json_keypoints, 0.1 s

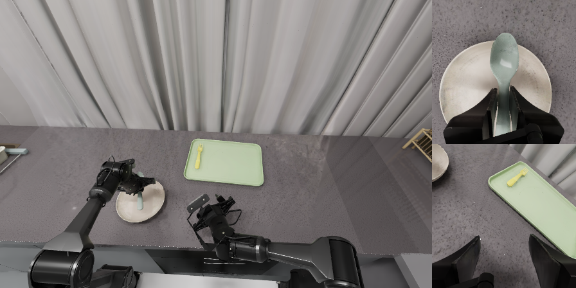R 229 7 114, 78 24 -59, 52 -76 38, 62. L 285 295 81, 28 3 -96, 26 -97 5, 14. Camera -103 -18 787, 68 2 -73, 5 -100 2
{"right": {"points": [135.7, -21.6, 183.9, 207.4, 37.9, 97.9, 250.2, -24.7, 129.4]}, "left": {"points": [251.4, 291.5, 196.1, 289.7, 278.0, 81.9, 280.9, 311.1, 80.2]}}

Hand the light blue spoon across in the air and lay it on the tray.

{"right": {"points": [136.8, -26.1, 186.4, 211.7, 30.3, 101.2, 251.9, -32.5, 133.8]}, "left": {"points": [260.6, 257.3, 205.6, 301.7, 244.3, 93.1, 295.5, 263.1, 90.4]}}
